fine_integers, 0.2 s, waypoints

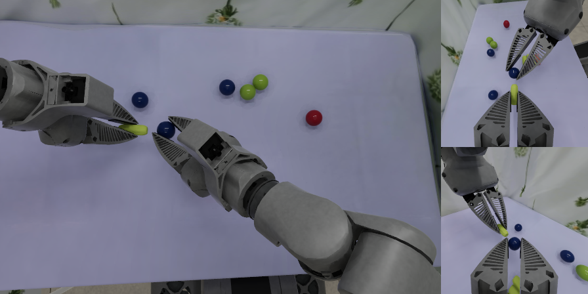R 591 168 79, 54 57 -62, 72 -69 0, 33. L 596 238 78, 4 -41 -91, -100 4 -7, 16. Camera 440 103 622, 21 -6 -98, -3 -100 5
59132,16826,7876,-23504,-9998,-11413,3256,59617,23805,7800,19564,-20624,4887,1612

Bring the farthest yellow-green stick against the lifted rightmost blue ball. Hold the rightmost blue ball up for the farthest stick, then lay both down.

59330,17904,8274,-23380,-10152,-11393,2531,59765,24060,8085,19713,-20515,4943,889
